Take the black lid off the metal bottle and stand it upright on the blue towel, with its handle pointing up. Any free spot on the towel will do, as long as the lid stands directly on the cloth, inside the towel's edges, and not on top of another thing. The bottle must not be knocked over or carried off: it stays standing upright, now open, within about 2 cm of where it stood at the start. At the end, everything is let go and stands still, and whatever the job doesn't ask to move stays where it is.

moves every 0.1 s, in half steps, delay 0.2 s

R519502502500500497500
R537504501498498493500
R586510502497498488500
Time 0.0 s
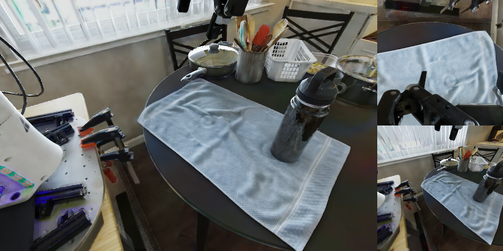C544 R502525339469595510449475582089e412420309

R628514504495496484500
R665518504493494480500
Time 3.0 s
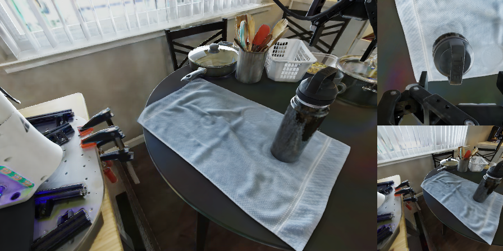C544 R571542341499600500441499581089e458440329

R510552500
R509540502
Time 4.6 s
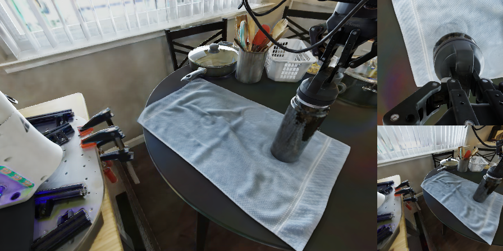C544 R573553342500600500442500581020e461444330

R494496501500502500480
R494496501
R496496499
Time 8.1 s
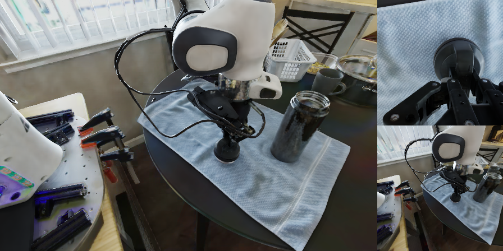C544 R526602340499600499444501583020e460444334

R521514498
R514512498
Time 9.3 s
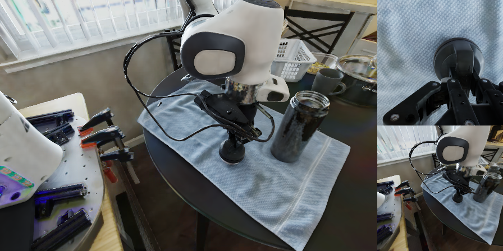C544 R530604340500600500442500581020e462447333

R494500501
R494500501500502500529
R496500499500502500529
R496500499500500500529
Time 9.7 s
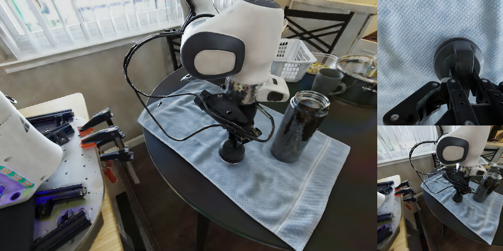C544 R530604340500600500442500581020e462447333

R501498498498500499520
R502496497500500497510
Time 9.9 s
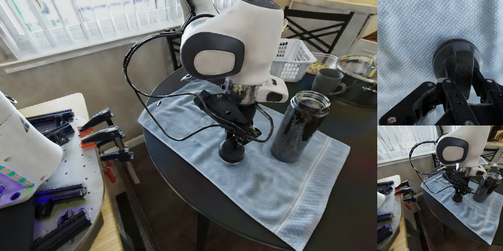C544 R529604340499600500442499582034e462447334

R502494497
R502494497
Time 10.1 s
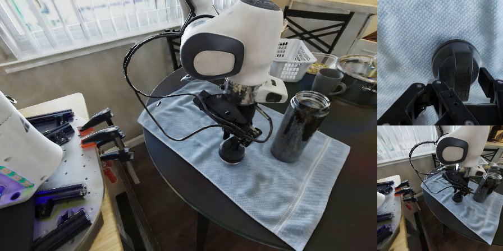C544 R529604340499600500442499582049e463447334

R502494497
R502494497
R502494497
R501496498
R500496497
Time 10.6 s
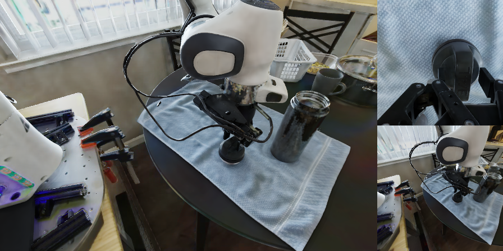C544 R529604340499600500442499582049e463447334

R498474499500500500539
R498454499500500500539
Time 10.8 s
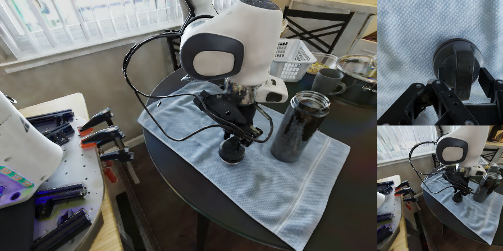C544 R529604340500600500442500582049e463447334

R498414499500500500536
R494382498499500502526
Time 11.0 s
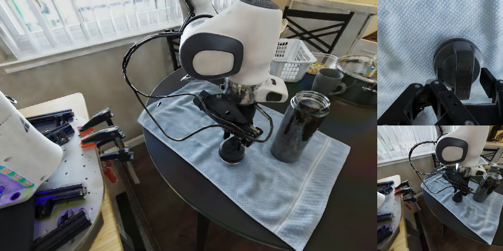C544 R530603340500600500442500582057e462446333

R489384502499500504517
R483398502499502504507
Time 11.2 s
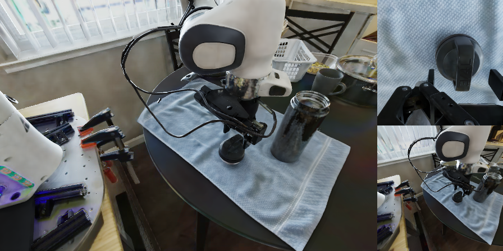C544 R531598340502600501442500582077e459443333

R482436501
R481470498496502505500
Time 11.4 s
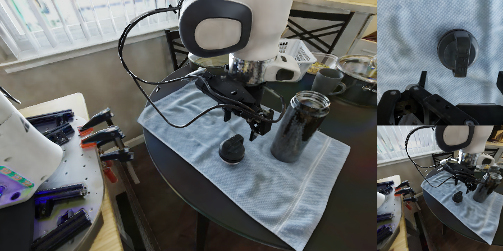C544 R532590340502600501442500581088e454438331

R485492496496502505500
R488502496495502506500
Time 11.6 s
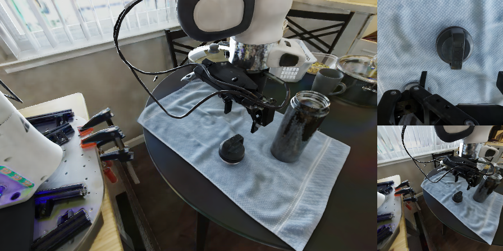C544 R531584340502600502442500581088e450435330

R492502497496502505500
R494500498496502505500
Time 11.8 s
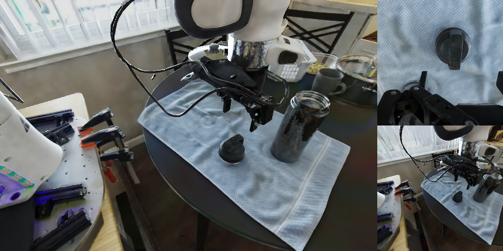C544 R530584340502600502442500581088e449434329

hold
hold
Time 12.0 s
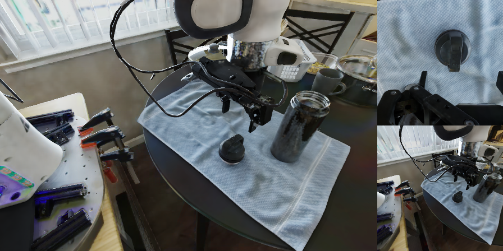C544 R530584340501600501442500581088e449434330

hold
R504498501
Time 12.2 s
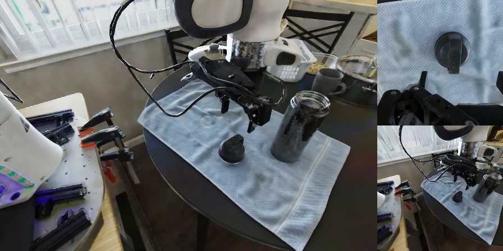C544 R529584340500600500442500582088e449434330

R506498502
R506498502
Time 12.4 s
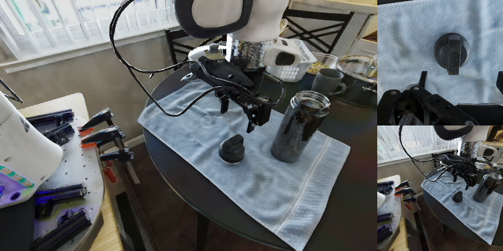C544 R529584340500600500442500582088e449434330

R504498501
hold
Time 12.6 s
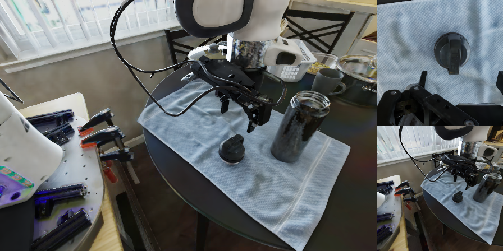C544 R529584340500600500442500582088e449434330

hold
hold
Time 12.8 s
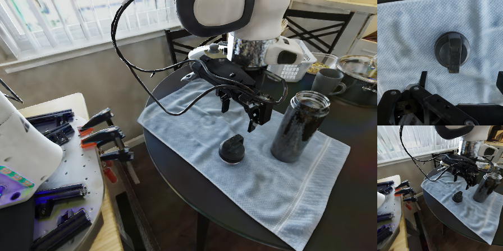C544 R529584340500600500442500582088e449434330

hold
hold
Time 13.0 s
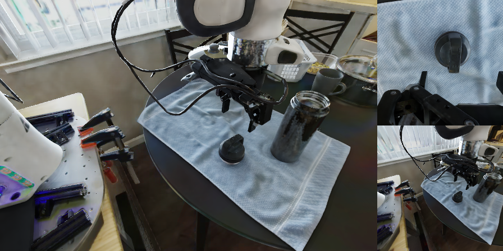C544 R529583340500600500442500582088e449434330

hold
hold
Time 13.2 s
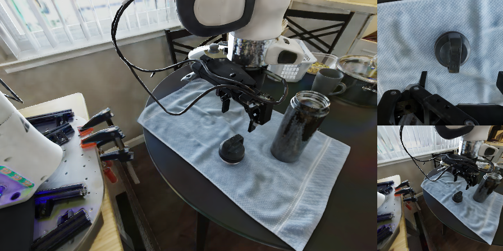C544 R529583340500600500442500582088e449434330

hold
hold
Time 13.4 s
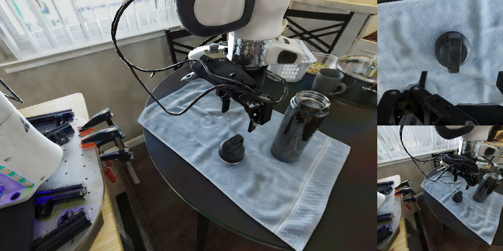C544 R529583340500600500442500582088e449434330

hold
hold
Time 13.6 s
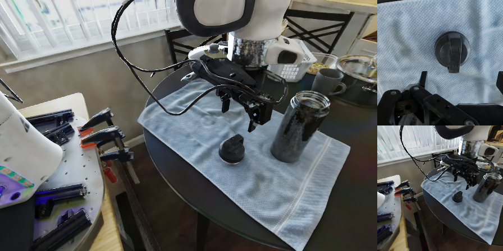C544 R529583340500600500442500582088e449434330

hold
hold
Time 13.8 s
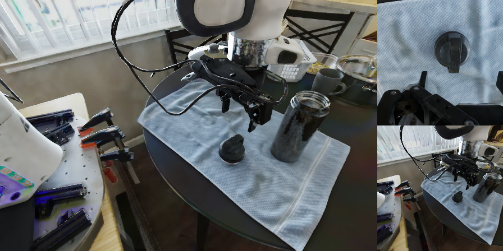C544 R529583340500600500442500582088e449434330

hold
hold
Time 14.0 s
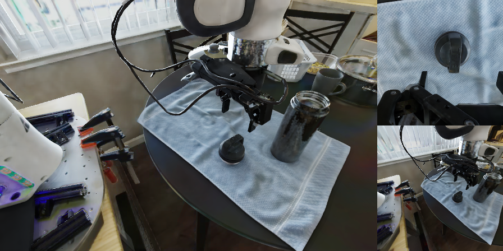C544 R529583340500600500442500582088e449434330

done
